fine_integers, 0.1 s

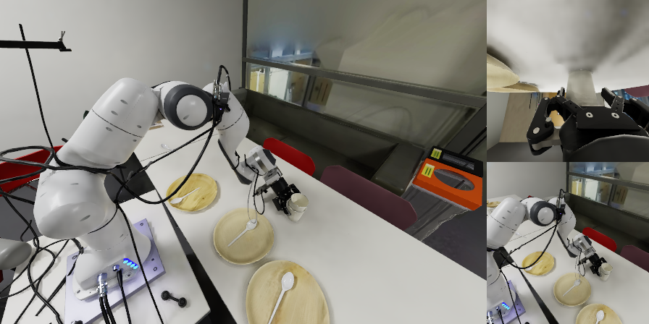R 634 -242 41, 7 -82 -57, 100 9 0, 88. Camera 152 -455 681, 49 62 -62, 80 -60 2
63431,-24247,4052,15538,16952,-8190,8783

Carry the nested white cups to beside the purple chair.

62819,-20621,5690,15611,16876,-8296,8840
